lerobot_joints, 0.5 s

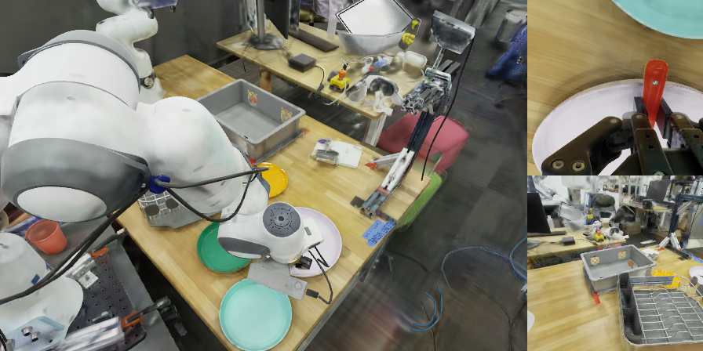R joints -45 45 20 -124 14 176 -74, 528 -211 28, 24 14 -96, -46 89 1, 16. Camera 200 -510 822, 44 55 -71, 78 -62 0
{"j1.pos": -44.8, "j2.pos": 44.6, "j3.pos": 19.9, "j4.pos": -124.4, "j5.pos": 14.1, "j6.pos": 176.0, "j7.pos": -74.2, "grip.pos": 18}

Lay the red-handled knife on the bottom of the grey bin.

{"j1.pos": -44.7, "j2.pos": 43.7, "j3.pos": 19.9, "j4.pos": -125.1, "j5.pos": 14.2, "j6.pos": 175.8, "j7.pos": -74.1, "grip.pos": 0}
